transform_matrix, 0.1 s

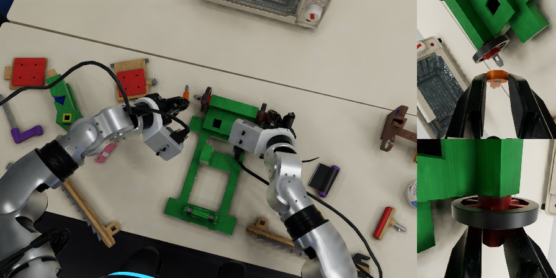R 424 -106 24, 73 21 -65, 67 -6 74, 16. L 389 71 74, 55 -49 -68, -36 59 -72, 19. Camera 143 -40 808, 25 6 -97, 23 -97 0
right matrix: -0.116 0.673 0.731 0.424 0.976 -0.058 0.208 -0.106 0.182 0.738 -0.650 0.024; gripper: 0.016
left matrix: -0.751 -0.365 0.550 0.389 -0.643 0.592 -0.486 0.071 -0.148 -0.719 -0.679 0.074; gripper: 0.019

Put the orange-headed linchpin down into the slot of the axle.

right matrix: -0.116 0.672 0.732 0.424 0.976 -0.059 0.209 -0.106 0.183 0.739 -0.649 0.024; gripper: 0.000
left matrix: -0.722 -0.475 0.503 0.382 -0.690 0.447 -0.569 0.067 0.045 -0.758 -0.651 0.074; gripper: 0.000
